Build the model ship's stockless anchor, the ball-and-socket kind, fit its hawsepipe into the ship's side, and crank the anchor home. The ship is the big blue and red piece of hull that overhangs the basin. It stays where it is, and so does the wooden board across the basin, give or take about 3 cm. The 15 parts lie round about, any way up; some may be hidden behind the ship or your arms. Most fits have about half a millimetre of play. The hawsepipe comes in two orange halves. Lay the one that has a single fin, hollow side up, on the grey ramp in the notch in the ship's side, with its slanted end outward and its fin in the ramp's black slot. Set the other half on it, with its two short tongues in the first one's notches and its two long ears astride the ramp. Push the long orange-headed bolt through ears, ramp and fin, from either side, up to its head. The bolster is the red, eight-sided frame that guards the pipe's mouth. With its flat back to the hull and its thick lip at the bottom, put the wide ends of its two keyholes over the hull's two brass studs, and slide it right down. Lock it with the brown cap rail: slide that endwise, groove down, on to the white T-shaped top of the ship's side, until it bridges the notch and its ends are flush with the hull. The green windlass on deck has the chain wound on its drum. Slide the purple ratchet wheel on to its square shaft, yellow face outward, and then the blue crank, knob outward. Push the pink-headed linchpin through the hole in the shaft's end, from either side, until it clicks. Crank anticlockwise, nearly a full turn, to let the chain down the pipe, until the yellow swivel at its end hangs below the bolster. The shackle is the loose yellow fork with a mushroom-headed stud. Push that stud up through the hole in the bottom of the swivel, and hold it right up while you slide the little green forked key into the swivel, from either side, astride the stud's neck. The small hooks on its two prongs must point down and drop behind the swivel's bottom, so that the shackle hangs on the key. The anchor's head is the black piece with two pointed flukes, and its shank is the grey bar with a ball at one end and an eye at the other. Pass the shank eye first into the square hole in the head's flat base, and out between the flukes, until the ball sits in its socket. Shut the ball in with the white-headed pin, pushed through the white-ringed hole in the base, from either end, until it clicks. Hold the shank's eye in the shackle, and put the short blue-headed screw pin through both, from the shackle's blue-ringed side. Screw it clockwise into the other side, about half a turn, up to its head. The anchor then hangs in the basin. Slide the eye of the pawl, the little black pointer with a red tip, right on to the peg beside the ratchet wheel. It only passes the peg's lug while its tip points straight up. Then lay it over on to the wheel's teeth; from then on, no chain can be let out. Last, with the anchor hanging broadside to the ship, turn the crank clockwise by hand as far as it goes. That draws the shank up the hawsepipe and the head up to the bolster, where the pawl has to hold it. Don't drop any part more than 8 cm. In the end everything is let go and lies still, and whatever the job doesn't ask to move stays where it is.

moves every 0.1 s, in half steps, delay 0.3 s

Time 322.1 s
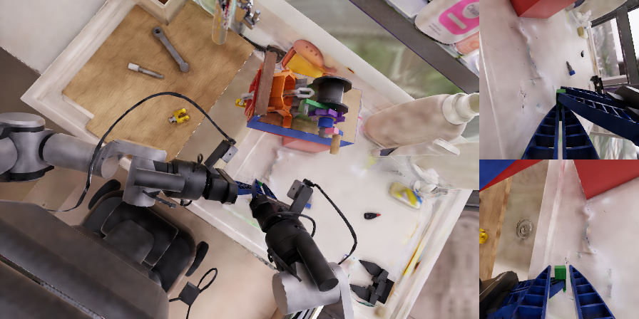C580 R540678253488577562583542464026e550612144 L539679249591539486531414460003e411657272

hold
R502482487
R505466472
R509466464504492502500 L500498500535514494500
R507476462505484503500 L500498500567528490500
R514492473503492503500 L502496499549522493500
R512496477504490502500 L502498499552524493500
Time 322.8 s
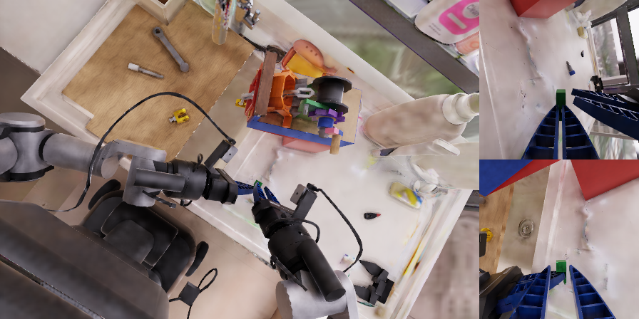C580 R541674251487577562583543464026e550608142 L539679249591539486531414460003e411657272

R507494478505486503500 L502498499565528490500
R509496482503492503500 L503498500549522493500
R507504489505488503500 L502498499554524493500
R501510489507482505500 L501498502575532489500e515476530
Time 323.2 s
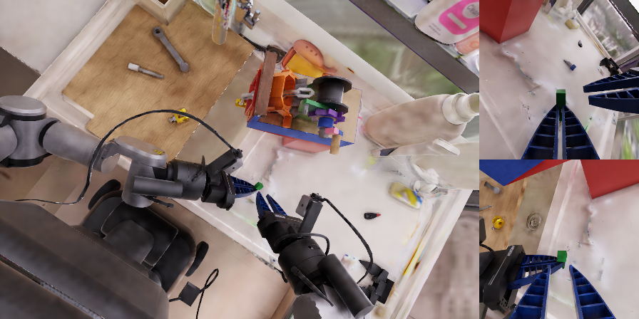C580 R541670245477574564586546477026e547603137 L539679249591539487514441420004e413652280

R503514492507484505500 L500500500576534488500e513476528
R502512496507484505500 L500500500569530488500
R500510497505488506500 L500500500554522493500
R500510497505488503500 L500500500554522493500
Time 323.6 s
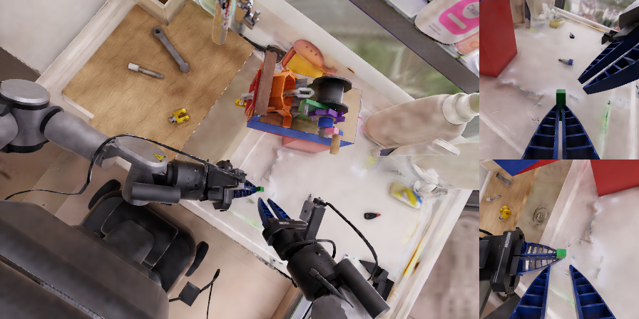C580 R542671242469570564587548489026e546606136 L539679249591539487492484402004e416647287

R499512496505486503500 L502498499563528491500
R499510498504488505500 L501498502553524491500
R500506500503494503500 L501498502560526491500
L501500502577532489500
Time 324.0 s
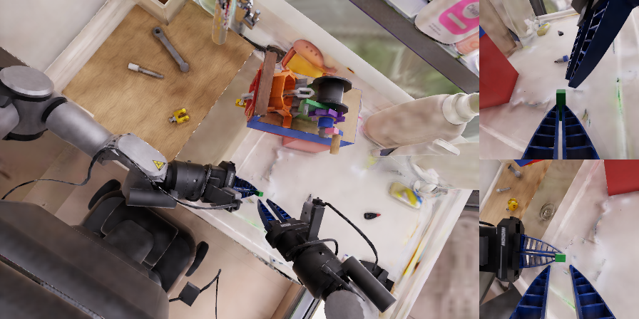C580 R541673241460567563586550501026e546611138 L539679248591539487474528408004e420642292

L501500502550520494500e515482511
L501500502514506498500e500500500
hold
hold
